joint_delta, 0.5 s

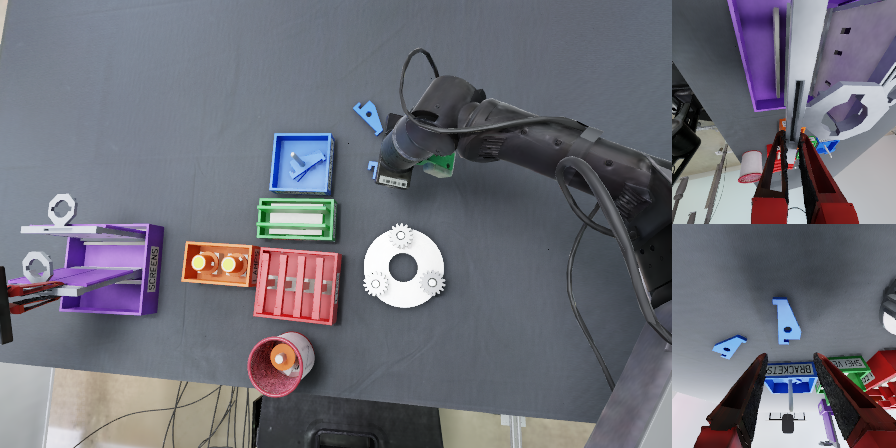R joints 23 143 -85 -9 -62 157, 483 -168 63, 6 34 -94, -98 18 0, 46. L joints -29 89 -34 14 62 -145, 266 341 173, 21 -28 -94, 97 -1 22, 12. Camera 297 -210 676, 13 19 -97, 1 -98 -19

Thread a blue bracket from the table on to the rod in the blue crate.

R500500500499498501501 L511498499509499497488
